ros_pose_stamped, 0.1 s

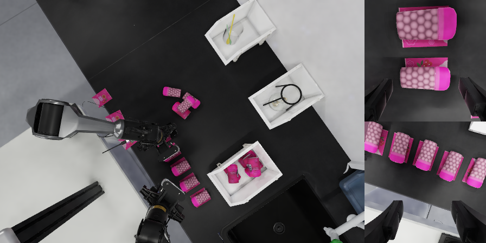R 179 -154 148, 19 10 -98, 32 -95 -3, 60. L 263 24 42, 0 -9 -100, -100 4 -1, 84. Camera 336 -26 935, 4 6 -100, 82 -57 0
right_pose: {position: {x: 0.1789, y: -0.1538, z: 0.1484}, orientation: {x: -0.981, y: -0.162, z: -0.102, w: 0.033}}
right_gripper: {position: 0.0600}
left_pose: {position: {x: 0.2626, y: 0.0244, z: 0.0423}, orientation: {x: 0.691, y: -0.721, z: 0.033, w: 0.029}}
left_gripper: {position: 0.0838}

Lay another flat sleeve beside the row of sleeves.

right_pose: {position: {x: 0.1790, y: -0.1538, z: 0.1482}, orientation: {x: -0.981, y: -0.162, z: -0.102, w: 0.033}}
right_gripper: {position: 0.0597}
left_pose: {position: {x: 0.2358, y: 0.0383, z: 0.0771}, orientation: {x: 0.799, y: -0.600, z: 0.025, w: 0.029}}
left_gripper: {position: 0.0850}
